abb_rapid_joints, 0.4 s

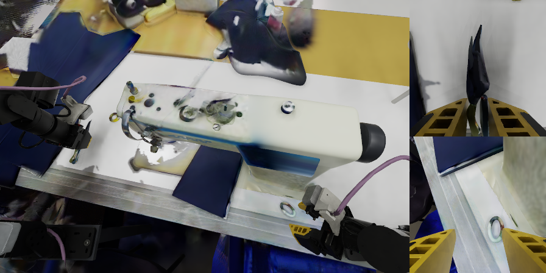R joints 84 40 16 -25 13 30, 59 -195 75, 29 61 -74, 79 -59 -18, 51. L joints -2 92 50 -43 0 12, 270 399 37, 8 -1 -100, -24 -97 -1, 19. Camera 56 4 563, 39 4 -92, 0 -100 -4
T_ROB_R: MoveAbsJ [84.2,39.9,15.6,-25.0,12.7,30.0], vmax, fine, tool0;
T_ROB_R: g_MoveTo 51.2;
T_ROB_L: MoveAbsJ [-1.7,92.2,50.0,-43.3,0.3,11.8], vmax, fine, tool0;
T_ROB_L: g_MoveTo 19.5;

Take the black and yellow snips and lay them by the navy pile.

T_ROB_R: MoveAbsJ [84.9,39.8,13.6,-31.0,14.1,32.3], vmax, fine, tool0;
T_ROB_R: g_MoveTo 51.6;
T_ROB_L: MoveAbsJ [-1.4,101.3,54.8,-44.1,-0.2,11.0], vmax, fine, tool0;
T_ROB_L: g_MoveTo 8.2;
